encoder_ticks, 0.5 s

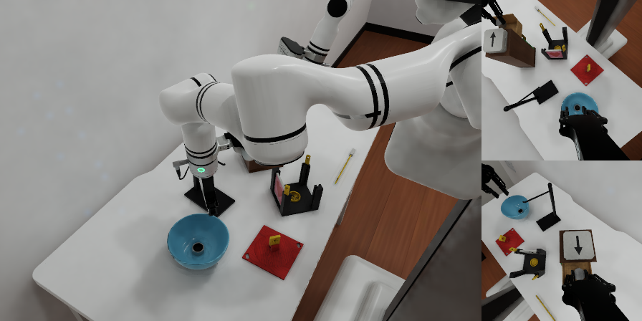R joints 92 72 -29 87 -17 7 -37, 385 -149 172, 21 23 -95, 73 -68 0, 29. L joints -51 -68 144 69 -97 -59 109, 384 261 170, 9 -17 -98, -74 65 -19, 43. Camera 53 686 799, 37 -63 -68, -85 -52 1
3091,2862,1724,3041,1850,2129,1625,29,1466,1280,3688,2834,945,1373,3287,43

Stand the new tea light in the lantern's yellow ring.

2871,2743,2007,2848,2014,2571,1535,18,1621,1248,3486,2662,569,1178,3488,44
